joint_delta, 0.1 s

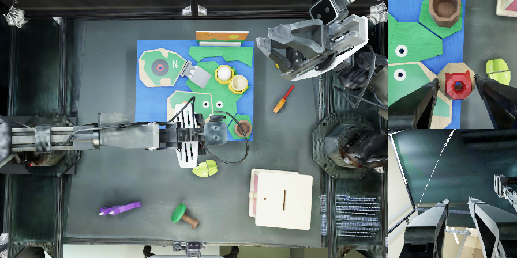R joints -43 -31 38 -47 -41 154, 162 -117 473, 18 92 34, -14 37 -92, 22. L joints 2 9 8 2 42 -4, 28 -27 154, 3 -51 -86, -100 -9 2, 42. Camera 6 -14 861, 5 2 -100, 0 -100 -2

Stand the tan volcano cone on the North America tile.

R500500500500500500499 L543487518511508482479
